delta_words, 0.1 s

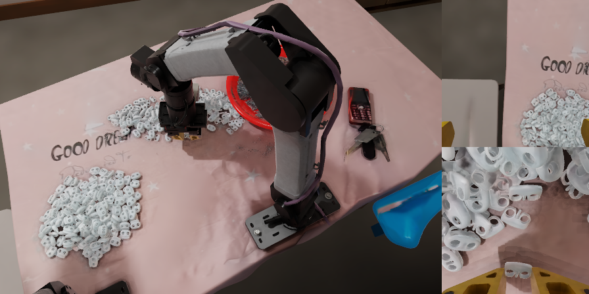R -78 675 391, 2 100 -3, 100 -2 0, 17. L -422 394 239, -21 87 44, 90 0 44, 94. Camera 699, 0 88 47, 100 0 0

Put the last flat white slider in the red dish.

R left 2 up 11 away 3 tipaway 1 tipleft 1 close 9 L right 0
